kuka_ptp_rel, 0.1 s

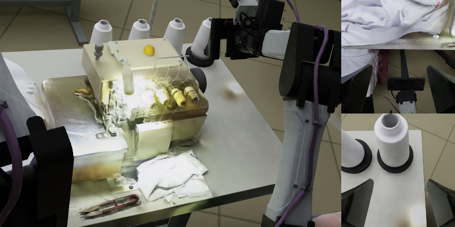R joints -23 132 99 3 -20 -11, 590 -410 84, 88 0 -48, -1 -100 -1, 87. L joints 11 85 110 -87 5 9, 273 254 317, 48 0 -88, 0 -100 1, 87. Camera -223 226 714, 63 -42 -66, -37 -90 22

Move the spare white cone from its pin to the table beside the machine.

R: PTP_REL {A1 0.09, A2 0.59, A3 0.64, A4 0.10, A5 0.07, A6 0.12}
